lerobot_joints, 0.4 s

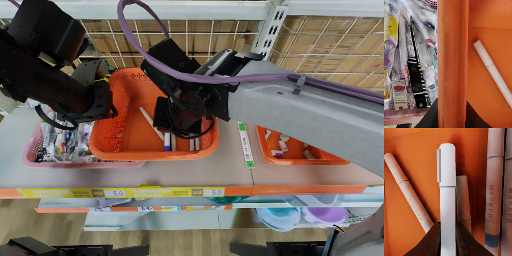R joints 51 108 96 -50 0 53, 296 54 177, 29 36 -88, 2 -93 -37, 12. L joints -21 83 79 -64 3 -25, 304 188 219, 34 -19 -92, 3 -98 21, 13. Camera 53 4 553, 53 -2 -85, -1 -100 1
{"right_j1.pos": 50.8, "right_j2.pos": 108.5, "right_j3.pos": 96.0, "right_j4.pos": -49.7, "right_j5.pos": -0.5, "right_j6.pos": 53.1, "right_grip.pos": 14, "left_j1.pos": -20.8, "left_j2.pos": 82.6, "left_j3.pos": 79.1, "left_j4.pos": -63.7, "left_j5.pos": 3.1, "left_j6.pos": -25.1, "left_grip.pos": 15}

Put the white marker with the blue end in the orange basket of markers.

{"right_j1.pos": 50.9, "right_j2.pos": 108.7, "right_j3.pos": 96.7, "right_j4.pos": -48.5, "right_j5.pos": 0.6, "right_j6.pos": 53.5, "right_grip.pos": 0, "left_j1.pos": -20.7, "left_j2.pos": 82.5, "left_j3.pos": 79.1, "left_j4.pos": -62.7, "left_j5.pos": 3.2, "left_j6.pos": -25.0, "left_grip.pos": 0}
